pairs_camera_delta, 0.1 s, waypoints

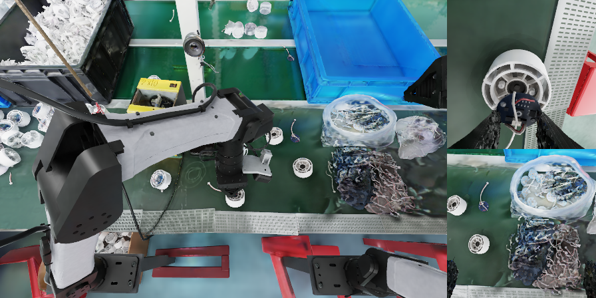R 350 -89 317, -1 -3 100, 100 -1 1, 94. L 17 106 517, 2 75 67, 10 66 -74, 29. Camera 565, -1 -45 -89

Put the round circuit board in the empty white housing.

R: position x=+0 y=+0 z=+0 | L: position x=+5 y=-6 z=-2 rotation rx=+0.8 ry=+1.1 rz=-0.4 grip=-6
